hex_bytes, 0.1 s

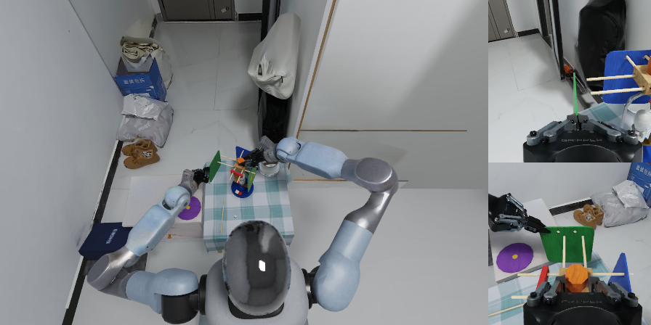R -32 1049 673, -66 71 26, 37 0 93, 32. L -192 1093 668, 31 52 80, 92 5 -40, 3. Camera 1327, -1 84 54, 100 2 0

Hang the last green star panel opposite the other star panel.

800800800800800800FFF8547F880380E7F67D8FFF
